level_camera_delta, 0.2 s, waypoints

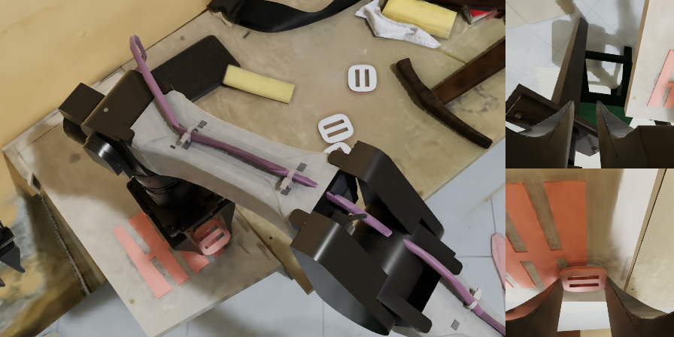R -118 691 225, 6 100 -1, 80 -4 60, 41. L -331 603 164, -11 99 11, 78 2 62, 22. Camera 708, -8 91 41, 100 9 0

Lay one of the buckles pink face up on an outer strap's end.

R495480499500500505494 L501498502502502498499
